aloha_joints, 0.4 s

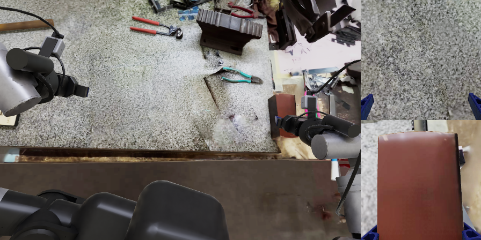R joints -73 -90 63 -90 -96 53 -84, 516 -369 53, 55 15 -82, 28 -96 0, 72. L joints 60 105 95 -123 104 85 47, 331 352 171, 39 3 -92, 9 -100 0, 99. Camera 137 47 862, 28 -5 -96, 29 -95 14
[1.050, 1.832, 1.653, -2.153, 1.824, 1.487, 0.812, 0.96, -1.266, -1.563, 1.099, -1.575, -1.677, 0.917, -1.472, 0.70]

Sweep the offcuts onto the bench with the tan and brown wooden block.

[1.050, 1.832, 1.653, -2.153, 1.824, 1.487, 0.812, 0.97, -1.299, -1.569, 1.100, -1.707, -1.596, 0.927, -1.310, 0.63]
